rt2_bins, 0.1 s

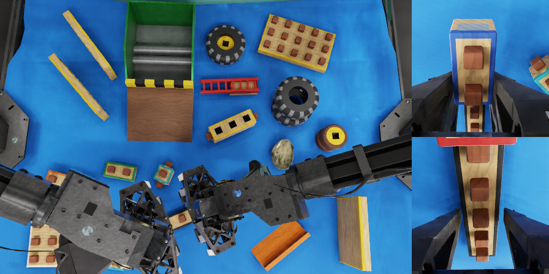R -147 18 22, -11 24 -97, -92 -40 1, 34. L -173 84 96, 0 1 -100, 92 39 0, 31. Camera -134 11 681, 21 -2 -98, 1 -100 2

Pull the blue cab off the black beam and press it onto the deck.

0 128 127 137 127 128 127 62 122 147 127 127 128 119 180
